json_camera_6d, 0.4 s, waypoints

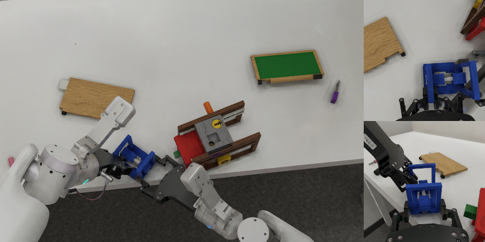R -66 105 1078, -79 -47 39, 59 -74 32, 51. L -137 79 1074, 29 -4 95, 81 54 -23, 7. Camera 1060, 0 -39 -92
{"right": {"position": [-0.066, 0.105, 1.078], "rotation": [-0.131, -0.486, -0.864, 0.594, -0.736, 0.324], "gripper": 0.051}, "left": {"position": [-0.137, 0.079, 1.074], "rotation": [0.505, -0.842, -0.190, 0.811, 0.538, -0.228], "gripper": 0.007}}

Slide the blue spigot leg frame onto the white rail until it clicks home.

{"right": {"position": [-0.068, 0.105, 1.078], "rotation": [-0.132, -0.485, -0.864, 0.582, -0.744, 0.329], "gripper": 0.010}, "left": {"position": [-0.137, 0.079, 1.074], "rotation": [0.506, -0.840, -0.193, 0.812, 0.540, -0.223], "gripper": 0.000}}
